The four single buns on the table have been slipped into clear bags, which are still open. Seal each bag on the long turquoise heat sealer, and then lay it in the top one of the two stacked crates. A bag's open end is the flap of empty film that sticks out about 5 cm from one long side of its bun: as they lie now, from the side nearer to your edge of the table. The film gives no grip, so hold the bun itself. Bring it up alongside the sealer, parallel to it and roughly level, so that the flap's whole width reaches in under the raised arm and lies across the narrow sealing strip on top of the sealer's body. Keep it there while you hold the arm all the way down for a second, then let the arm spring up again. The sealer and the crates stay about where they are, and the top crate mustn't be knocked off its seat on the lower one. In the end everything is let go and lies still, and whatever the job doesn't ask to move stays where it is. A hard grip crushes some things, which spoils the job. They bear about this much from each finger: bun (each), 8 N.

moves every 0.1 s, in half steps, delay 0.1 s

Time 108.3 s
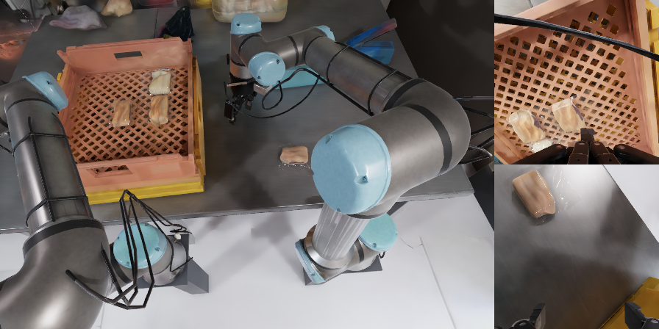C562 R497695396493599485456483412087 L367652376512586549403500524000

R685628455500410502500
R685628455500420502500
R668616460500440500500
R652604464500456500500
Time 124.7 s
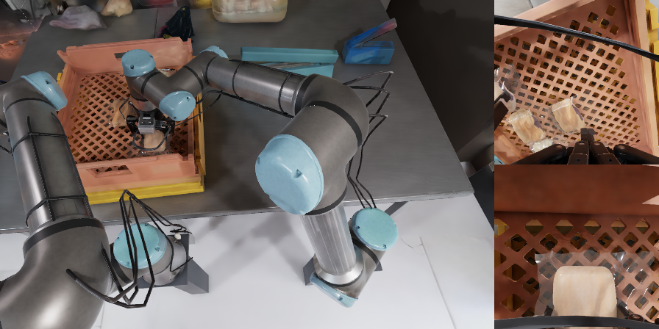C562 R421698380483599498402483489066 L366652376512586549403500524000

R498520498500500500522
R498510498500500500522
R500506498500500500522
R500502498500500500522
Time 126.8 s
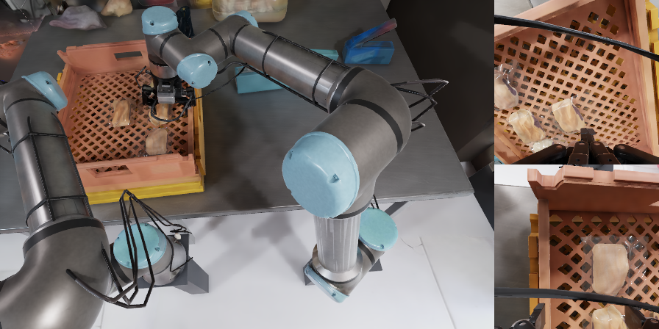C562 R444674392483599498402483489087 L366652376512586549403500524000

R694470606
R694472606
R675476595
R658478586
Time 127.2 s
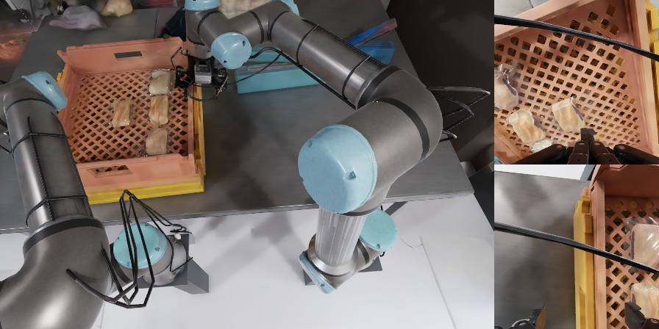C562 R467670405483599498402483489087 L366652376512586549403500524000

R623482566
R595486550
R562490532
R538494518
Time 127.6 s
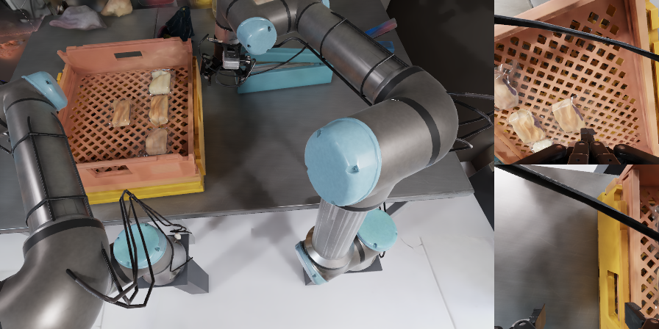C562 R481669413483599498402483489087 L366652376512586549403500524000

R519496509
R510496504
R504496501
R502498500
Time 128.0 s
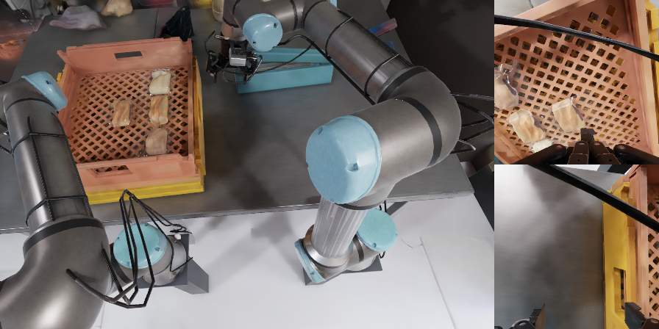C562 R484668414483599498402483489087 L366652376512586549403500524000

hold
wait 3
L500500500500500500540
L500500500500500500540
L500500500500500500540
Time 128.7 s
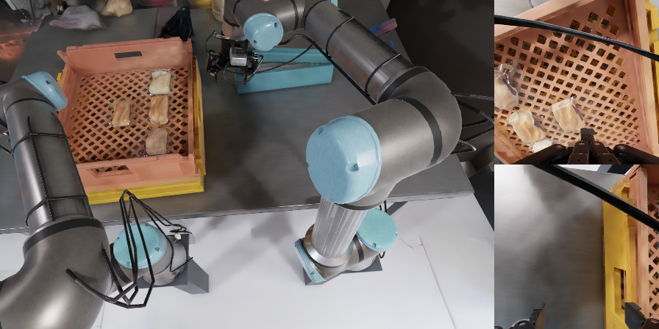C562 R484668414483598498402483489087 L366652376512586549403500524000

L500500500500500500540
L500500500500500500540
L500500500500500500540
L500500500500500500540
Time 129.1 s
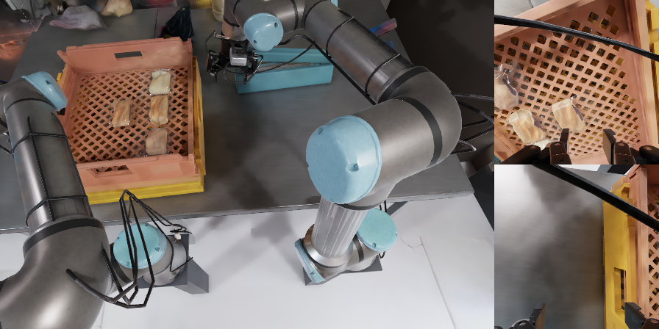C562 R484668414483598498402483489087 L366652376512586549403500524041

L500500500500500500540
L500500500500500500540
L500500500500500500526
L500500500500500500512
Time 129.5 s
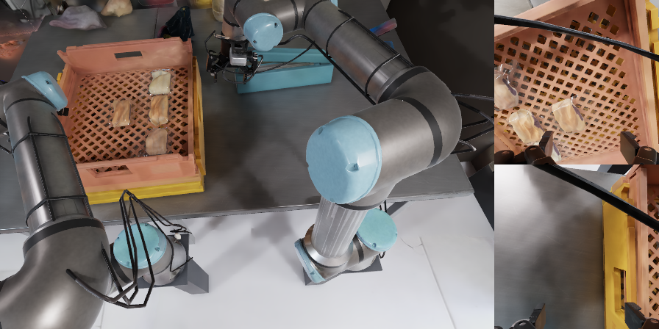C562 R484668414483598498402483489087 L366652376512586549403500524081

L500500500500500500508
hold
hold
hold
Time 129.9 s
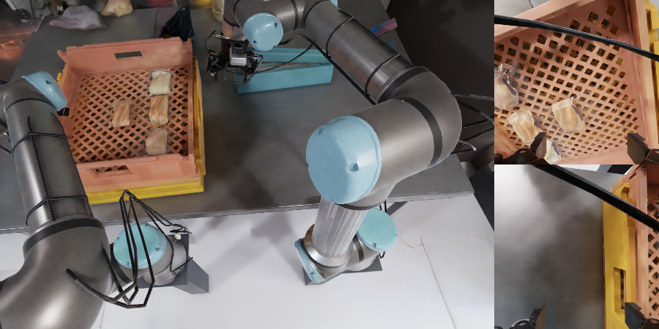C562 R484668414483598498402483489087 L366652376512586549403500524088

hold
hold
hold
hold
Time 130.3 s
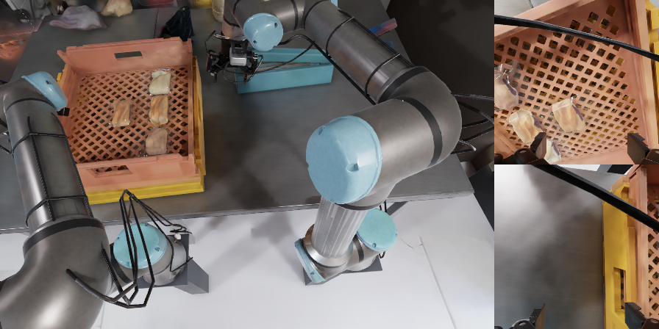C562 R484668414483598498402483489087 L366652376512586549403500524088

hold
hold
hold
hold
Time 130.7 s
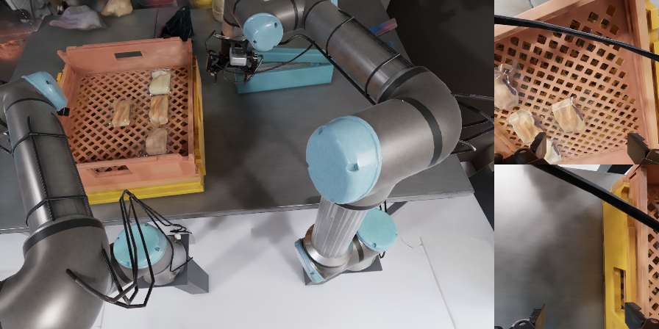C562 R484668414483598498402483489087 L366652376512586549403500524088

hold
hold
hold
hold
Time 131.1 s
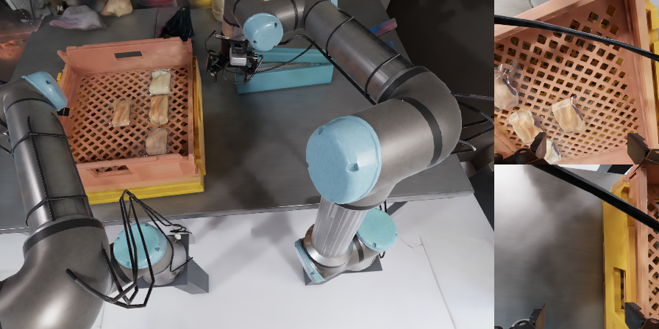C562 R484668414483598498402483489087 L366652376512586549403500524088

done
